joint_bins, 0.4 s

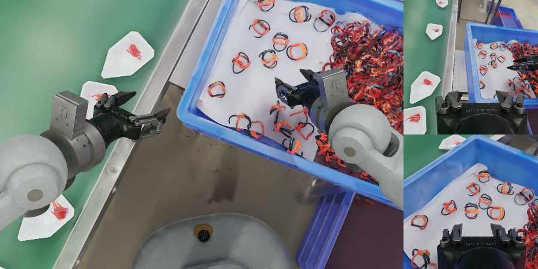R joints -61 32 -2 120 82 -41 42, 460 -242 92, 61 12 -78, 17 -99 -1, 57. L joints 13 -24 35 -130 -113 41 -35, 413 54 241, 42 -53 -73, -59 -78 22, 76. Camera 205 -6 1055, 16 -3 -99, -16 -99 0

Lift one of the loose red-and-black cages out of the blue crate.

161 133 97 115 143 130 139 142 79 111 166 143 105 127 131 189
